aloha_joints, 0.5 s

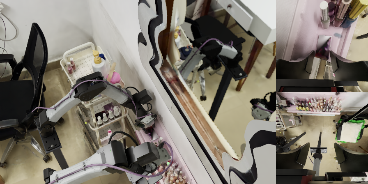R joints -11 86 110 -88 -5 -10, 271 -274 409, 45 1 -89, 0 -100 -1, 87. L joints -8 142 89 -7 43 60, 498 66 27, 26 -73 -63, -96 -23 -13, 55. Camera 91 -630 1475, 26 53 -81, 90 -44 0
[-0.142, 2.481, 1.548, -0.118, 0.756, 1.046, 0.63, -0.198, 1.496, 1.921, -1.539, -0.094, -0.174, 1.00]

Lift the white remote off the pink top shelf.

[-0.141, 2.478, 1.556, -0.160, 0.759, 1.046, 0.44, -0.198, 1.496, 1.921, -1.539, -0.094, -0.174, 1.00]
